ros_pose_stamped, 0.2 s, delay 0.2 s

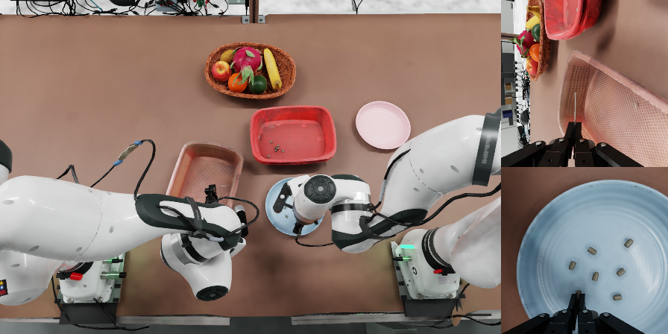R 105 -142 20, 0 0 -100, 90 -44 0, 5. L 179 139 137, 82 8 -57, -57 -6 -82, 4. Camera -89 23 1049, 35 0 -94, -1 -100 0
right_pose: {position: {x: 0.1049, y: -0.1419, z: 0.0196}, orientation: {x: 0.850, y: 0.527, z: 0.000, w: 0.002}}
right_gripper: {position: 0.0050}
left_pose: {position: {x: 0.1793, y: 0.1387, z: 0.1371}, orientation: {x: -0.658, y: 0.594, z: -0.310, w: 0.343}}
left_gripper: {position: 0.0044}

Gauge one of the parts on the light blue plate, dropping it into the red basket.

right_pose: {position: {x: 0.1122, y: -0.1273, z: 0.0646}, orientation: {x: 0.823, y: 0.566, z: -0.034, w: -0.014}}
right_gripper: {position: 0.0001}
left_pose: {position: {x: 0.1792, y: 0.1388, z: 0.1370}, orientation: {x: -0.658, y: 0.594, z: -0.310, w: 0.343}}
left_gripper: {position: 0.0000}
